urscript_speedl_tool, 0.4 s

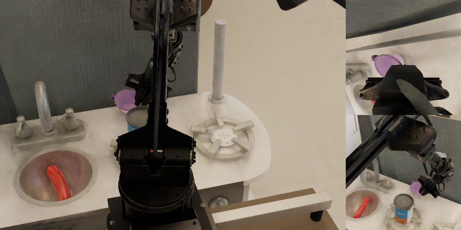R -73 731 941, -42 90 -4, 90 43 4, 6. Camera 769, 0 63 77, 100 0 0

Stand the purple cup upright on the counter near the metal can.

speedl(in_tool([0.000, 0.010, 0.019, -0.01, 0.00, 0.01]), a=5)
rq_move(255)
